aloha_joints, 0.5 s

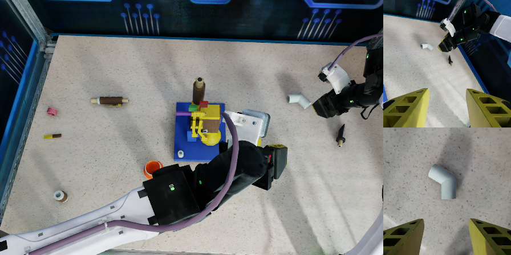R joints -10 119 95 -46 -20 -46, 479 -335 87, 37 29 -88, 63 -78 1, 50. L joints -64 89 79 -17 -16 -42, 250 -109 292, 61 -65 -44, -44 -75 50, 41. Camera 34 34 826, 43 1 -90, 4 -100 1
[-1.116, 1.560, 1.385, -0.290, -0.271, -0.727, 0.44, -0.178, 2.078, 1.667, -0.810, -0.356, -0.795, 0.54]

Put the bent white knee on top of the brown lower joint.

[-1.116, 1.555, 1.385, -0.290, -0.271, -0.727, 0.44, -0.161, 2.139, 1.659, -0.717, -0.372, -0.758, 0.54]
